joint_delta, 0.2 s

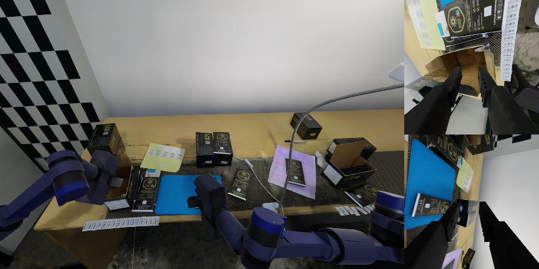R joints -24 83 12 -113 -7 80 -23, 501 15 244, 81 40 -42, 40 14 91, 24. L joints 25 70 -39 -108 -31 109 41, 540 326 195, 40 7 -91, -91 11 -39, 20. Base. Camera 170 0 744, 77 0 -64, 1 -100 1

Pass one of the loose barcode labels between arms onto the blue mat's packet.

R500500500500500500500501 L490503495495492514499499 B500500500
